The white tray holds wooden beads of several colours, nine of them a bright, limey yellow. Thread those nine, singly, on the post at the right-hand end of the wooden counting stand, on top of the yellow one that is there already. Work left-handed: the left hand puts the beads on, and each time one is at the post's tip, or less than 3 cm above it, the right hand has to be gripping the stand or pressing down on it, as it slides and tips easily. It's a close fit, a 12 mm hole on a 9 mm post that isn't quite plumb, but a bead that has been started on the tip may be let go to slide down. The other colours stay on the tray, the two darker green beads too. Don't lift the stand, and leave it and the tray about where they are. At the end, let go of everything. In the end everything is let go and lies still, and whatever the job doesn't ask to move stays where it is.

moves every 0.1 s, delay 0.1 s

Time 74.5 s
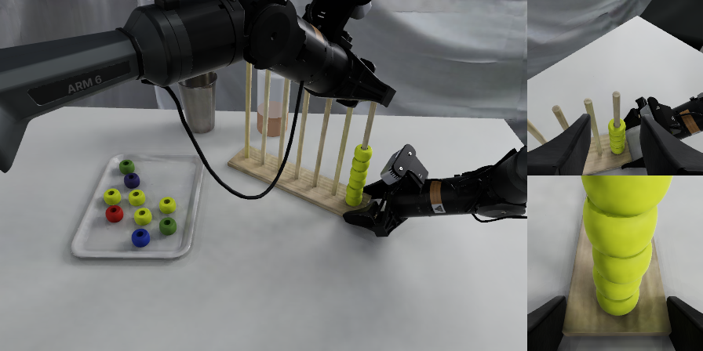C541 R539623372431558543554503584071 L528560365559556558570500428037

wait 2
L499501500499499499500
L496507502
L491516505497498498500
L485525509496497497500
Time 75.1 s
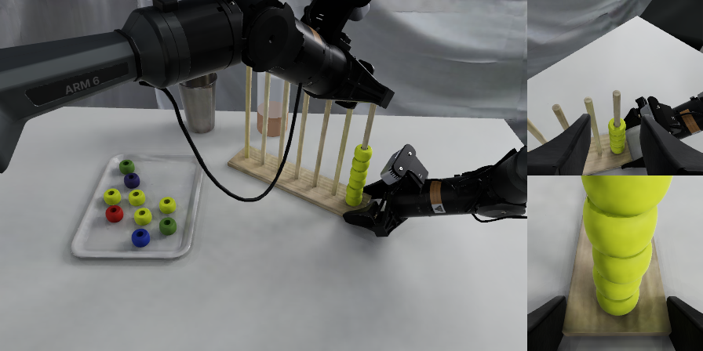C541 R539623372431558543554503584071 L527562365559556558570499429037

L478533512496495497500
L470540513496493496500
L462545514496490495500
L453547514496487495500
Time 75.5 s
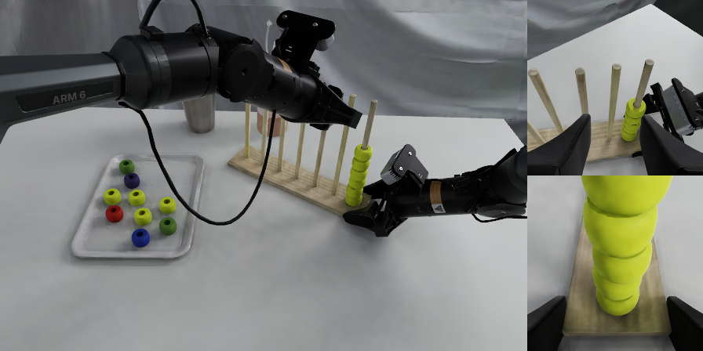C541 R539623372431558543554503584071 L519573368557558558575493434037

L443549513496484496500
L433550510497481497500
L425550506498479498500
L419549500499477500500
